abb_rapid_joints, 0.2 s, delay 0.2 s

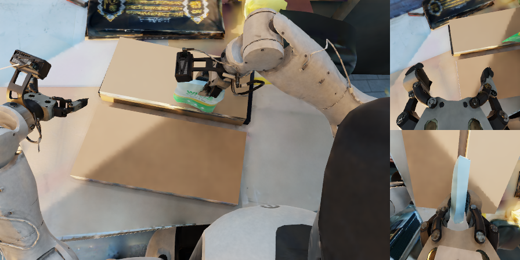R joints 6 -84 20 -71 -6 -21 88, 466 84 273, 10 38 -92, 99 -10 6, 27. L joints 77 -49 -124 -107 24 -29 -80, 457 454 268, 77 -28 -58, -36 -93 -3, 120. Camera 100 194 868, 37 -13 -92, -6 -99 11
T_ROB_R: MoveAbsJ [6.5,-83.7,19.8,-70.9,-6.3,-21.0,87.5], vmax, fine, tool0;
T_ROB_R: g_MoveTo 26.8;
T_ROB_L: MoveAbsJ [77.4,-48.8,-124.3,-106.5,24.4,-29.4,-79.7], vmax, fine, tool0;
T_ROB_L: g_MoveTo 120.2;

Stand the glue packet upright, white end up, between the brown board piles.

T_ROB_R: MoveAbsJ [15.7,-92.4,9.4,-52.6,5.6,-21.0,87.6], vmax, fine, tool0;
T_ROB_R: g_MoveTo 0.0;
